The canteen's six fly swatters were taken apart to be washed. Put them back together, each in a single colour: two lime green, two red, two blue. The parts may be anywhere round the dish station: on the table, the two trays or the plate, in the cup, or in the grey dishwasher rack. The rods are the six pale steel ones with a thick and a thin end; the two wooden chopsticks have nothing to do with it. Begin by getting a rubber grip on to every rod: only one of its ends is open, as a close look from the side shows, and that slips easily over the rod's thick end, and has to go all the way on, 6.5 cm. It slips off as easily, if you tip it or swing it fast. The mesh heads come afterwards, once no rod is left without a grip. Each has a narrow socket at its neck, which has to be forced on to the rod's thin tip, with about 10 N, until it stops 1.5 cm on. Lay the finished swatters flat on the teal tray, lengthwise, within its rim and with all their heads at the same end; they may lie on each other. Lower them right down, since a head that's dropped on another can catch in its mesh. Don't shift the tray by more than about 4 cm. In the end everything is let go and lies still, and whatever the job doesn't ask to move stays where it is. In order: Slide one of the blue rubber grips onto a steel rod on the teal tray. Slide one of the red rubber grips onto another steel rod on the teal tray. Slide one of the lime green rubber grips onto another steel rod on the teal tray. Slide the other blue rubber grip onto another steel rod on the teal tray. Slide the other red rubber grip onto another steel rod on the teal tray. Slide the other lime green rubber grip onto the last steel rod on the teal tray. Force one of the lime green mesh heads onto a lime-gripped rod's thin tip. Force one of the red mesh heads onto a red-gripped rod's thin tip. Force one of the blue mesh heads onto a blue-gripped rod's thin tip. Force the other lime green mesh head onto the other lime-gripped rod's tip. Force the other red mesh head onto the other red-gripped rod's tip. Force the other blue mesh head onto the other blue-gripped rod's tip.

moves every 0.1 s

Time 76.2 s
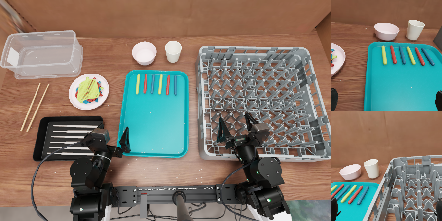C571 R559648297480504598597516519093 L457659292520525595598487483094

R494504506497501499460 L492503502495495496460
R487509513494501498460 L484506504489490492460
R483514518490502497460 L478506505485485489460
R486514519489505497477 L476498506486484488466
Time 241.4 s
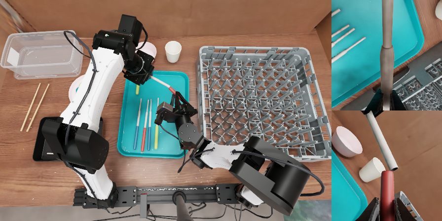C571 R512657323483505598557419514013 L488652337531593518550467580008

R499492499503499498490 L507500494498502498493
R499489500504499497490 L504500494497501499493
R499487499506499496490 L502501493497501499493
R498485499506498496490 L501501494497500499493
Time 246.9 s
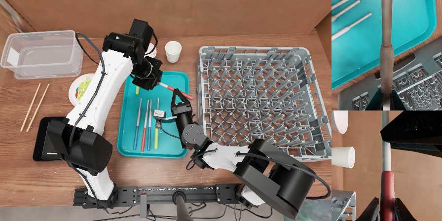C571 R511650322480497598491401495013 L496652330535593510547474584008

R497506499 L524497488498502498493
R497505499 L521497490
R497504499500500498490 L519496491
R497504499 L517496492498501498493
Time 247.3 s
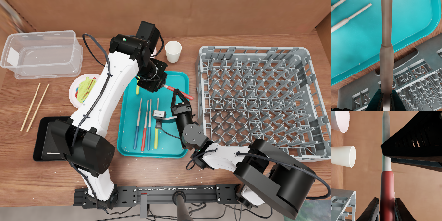C571 R511650322480497598490401495013 L500652328535593508548475584008

R497504499 L517496492498501498493
R498504500499501499490 L513497494
R499504500 L510497496500500499493
R500504501 L508498498
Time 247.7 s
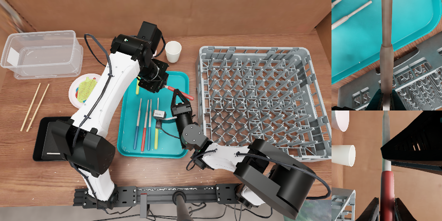C571 R511650322481497598489401495013 L500652328535593508548475584008

R502504501499502499490 L505498499500499500493
R501504501 L505498499
R501504501 L505498499
R501504501 L505498499
R501504501 L505498499
R501504502 L505498499
R501504502 L505498499
R501503502 L505498499
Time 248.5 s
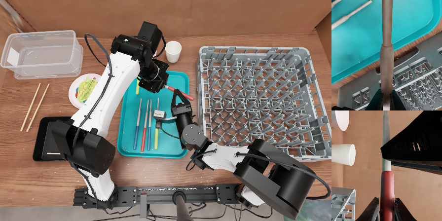C571 R512650322481497598489401495013 L501652328535593508548475584008

R501503502 L504498499
R501503502 L504498500
R500503502 L504498499
R500502501 L504498499
R500502501 L504498499
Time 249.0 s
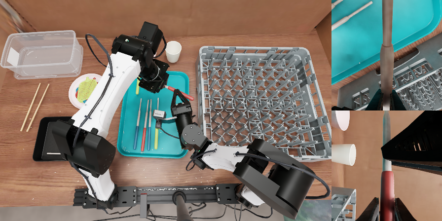C571 R512650322482497598490401495013 L501652328534594508547475585008

L504497500
L504497500
L504497500
L505497500
L504497500
L504497500
L505497499
L505497499
R500501501500500499519 L505497499
R500501500500500499519 L505497499
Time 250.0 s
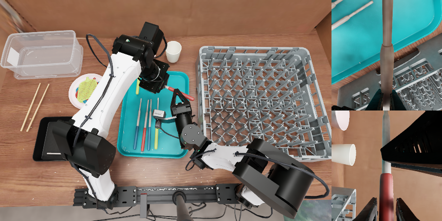C571 R511649323482496598491401494023 L502652326535594507548476584008

R501501500500500499514 L504497500
R505509497498501497500 L492498510503498501493
R504510485 L486499513504497502493
R502511473 L488498511504497503493
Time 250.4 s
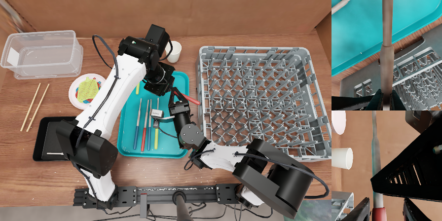C571 R509649321480496598491401494031 L505652324537593504549477584008

R508505464497503501500 L488498510503497503493
R518495463496507505500 L490498508503498502493
R530481469494511513500 L494498506503499502493
R538474473493514519500 L498497504
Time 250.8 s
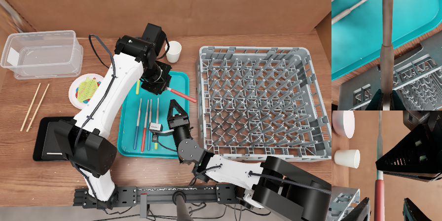C571 R509647309480501598492400500031 L502653326535594506548477585008

R535478482494513519500 L500497503
R535484488494514521500 L501504497501508501493
R534491492492514522500 L500511491500516503493
R532491499492515526500 L500518485499522505493
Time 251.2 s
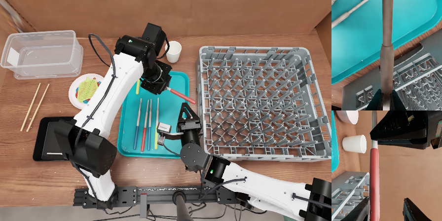C571 R518644305491510599504401510031 L502653326534594506554476581008

R529486505494515532500 L500524481498526506493
R526491513494516533500 L499528477496527507493
R527497517494516533500 L498530475496528507493
R525500520494516533500 L500530474496529508493
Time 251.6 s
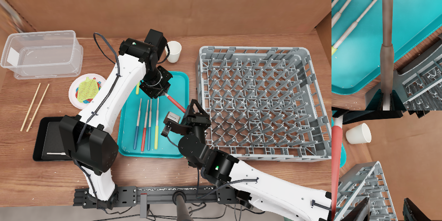C571 R525644309502519598529406518031 L501659322529596498572480566008

R523503520494514532500 L501529473496530508493
R520504520493513531500 L501529473496530508493
R518507520492513530500 L499529473495530508493
R517509520492513529500 L498529473495530508493
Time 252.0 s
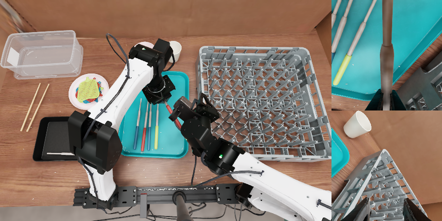C571 R532646315510530595554418520031 L501666317520597489588486545008

R517511521492512529500 L498529473495530508493
R517511520492512528500 L498528473496530508493
R516512520492512527500 L498528473496529508493
R515512520492512527500 L497528474496529508493
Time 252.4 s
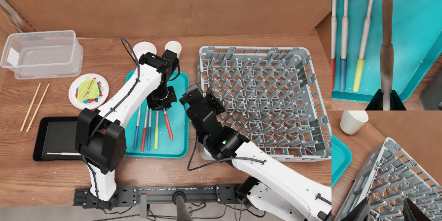C571 R538650321513541590575436519031 L500673310509598483598494519008

R515512520491512526500 L497529475496529508493
R516512519491512526500 L498531480496523506493
R515512519491512526500 L498533484497518505493
R515513519491511526500 L498534487497511503493
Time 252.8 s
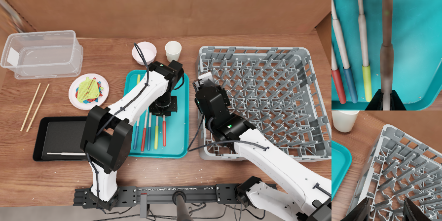C571 R544654328513554584590458514031 L500681307501598481600499499008

R515513519490511525500 L498533488497507503493
R515513518490511525500 L499532488496505503493
R514513518490511525500 L499532488496504503493
R514513518490511525500 L498528487496503502493
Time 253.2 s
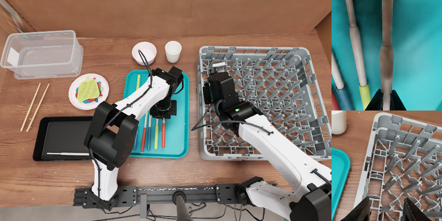C571 R550658334508565576598481506031 L499690307500598481600499497008

R514514518490512525500 L498522485497502502493
R508510512493508518500 L498517486497502502493
R503506505496505511500 L499515487497502502493
R500503500498502506500 L500514488497502502493
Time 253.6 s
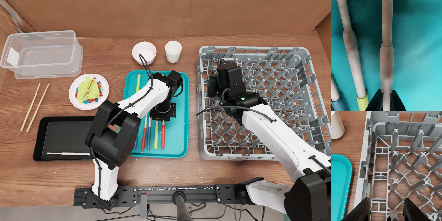C571 R551661338502570571600498500031 L499694306500598481600499497008

R502501500499503503500 L499514488497502502493
R504501500499503502500 L499512488497502502493
R505501500499503501500 L499509488497502502493
R505501501 L500508488497502502493
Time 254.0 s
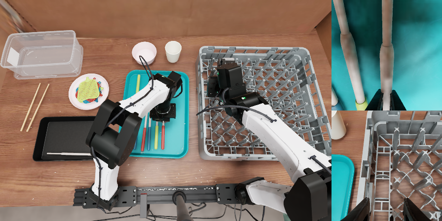C571 R551661338501571570600500498031 L499696306500598480600500497008

R504501501 L500508489497502502493
R502501500 L500507489497502501516
L500507489497502501516
L500505491498502501512
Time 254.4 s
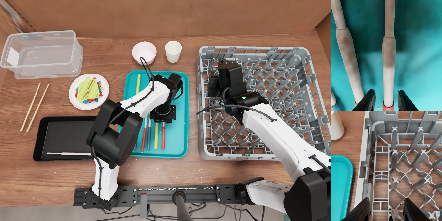C571 R552661338502571570600500497031 L499697304499598479600501496023

L501503494
L500502497
hold
L503492504
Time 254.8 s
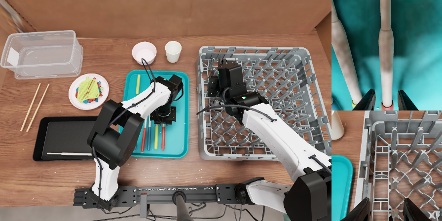C571 R552661338502571570600500497031 L499697303498598478600501495023

L505485507
L508481512
L508479511
L505480507
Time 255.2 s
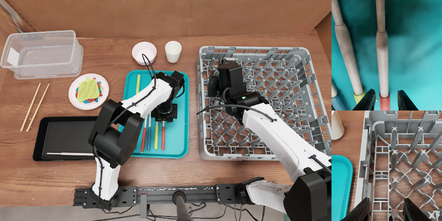C571 R552661338502571570600500497031 L500694305497597477600502495023

L503482503
L504481504
L504480506503500498500
L505478506503500498500
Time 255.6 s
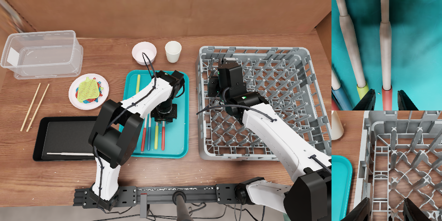C571 R552661338502571570600500497031 L499692304496597475600503495023

L505477506503500497500
L505478506504500497500
L505480506504500497500
L504481507504500497500
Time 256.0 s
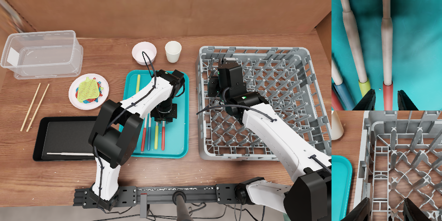C571 R552661338502571570600500497031 L499691303495597475600503495023

L505481507504500497500
L505481507505500497500
L505482507505500497500
L504484506504500497500
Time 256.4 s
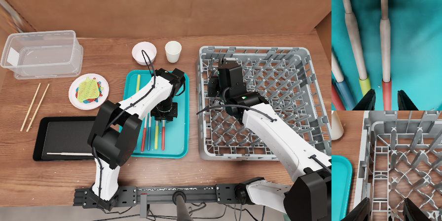C571 R552661338502571570600500497031 L500689304497597477600502495023

L503488504503500498500
L502494502
hold
hold
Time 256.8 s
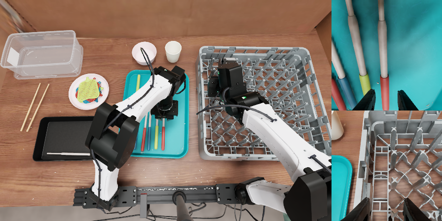C571 R552661338502571570600500497031 L500686305498598479600501494023

hold
L493487498500494500500
L487474496500488500500
L484466496501484500500
L476469495502480499500
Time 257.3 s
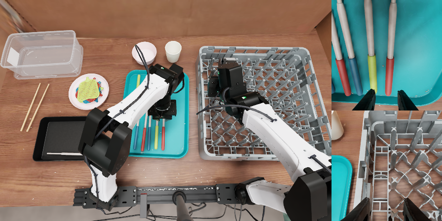C571 R552661338502571570600500497031 L497678303499598479600501501023

L467477494501476499500
L465486490498477500500
R488504502 L462497485496479501500
R475507504 L460505482495480501500
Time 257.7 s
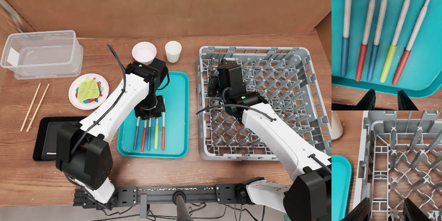C571 R551662338503572570600499497031 L487671301503598482598500521023

R465510506 L456507481496480501500
R472505506 L468506487497484500500
R474503507502502502500 L469506488498485500500
R471502509503503502500 L466508486498484500500
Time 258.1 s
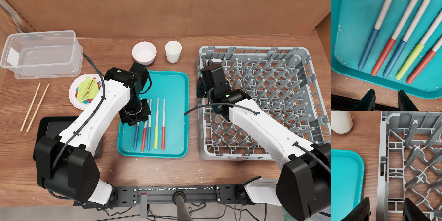C571 R542666339502573568600498498031 L475670297506598482593501536023

R463505509503502502500 L458509483497481500500
R471504506503502502500 L468507488498485500500
R473504507503503502500 L468508488498485500500
R471503508503503502500 L465509486498485500500
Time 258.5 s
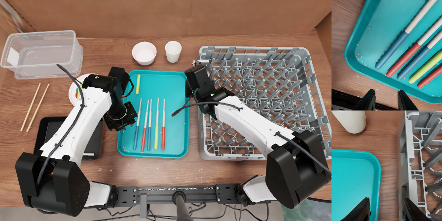C571 R532669341502573569600498499031 L464670293508598483587501550023

R463505509502502501500 L458509483498482500500
R472505506502502501500 L469508487498487500500
R473505506502503501500 L469508486498488499500
R471506506502503501500 L465509484498487499500
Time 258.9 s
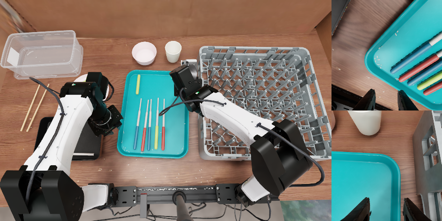C571 R521671344502572570600498498031 L453670290511598485577501564023

R464508506 L458509482498485500500
R473508503 L469509486498489500500
R474508503 L469509485497489500500
R471507505 L465509483497488499500
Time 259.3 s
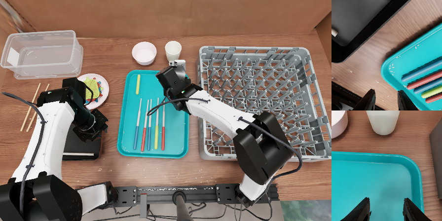C571 R512674346503572570600498498031 L441670287514598488566500575023

R464509506 L459509480497485499500
R472508503 L470509483498490500500
R473508503 L470509483497490500500
R471508504 L466509482497489499500
